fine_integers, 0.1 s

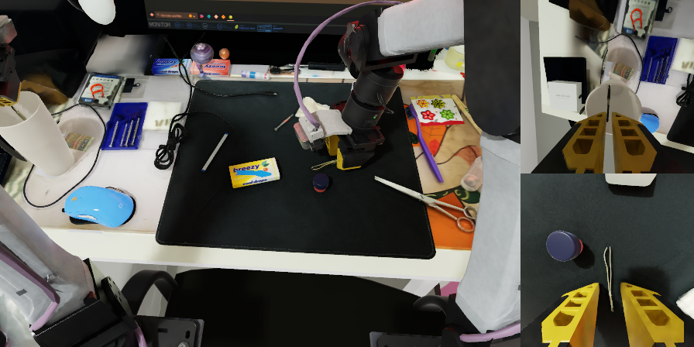R 335 -85 17, -11 22 -97, 92 39 -1, 27. L 304 443 170, 18 14 -97, 20 -97 -10, 7. Camera -81 3 544, 57 8 -81, 8 -100 -4
33478,-8539,1670,-16147,-24364,-1873,2745,30405,44300,17036,-29901,-2874,-3007,655

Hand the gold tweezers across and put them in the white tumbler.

33472,-8646,794,-16001,-24354,-1691,2822,30281,44163,15108,-30206,-3040,-2398,39
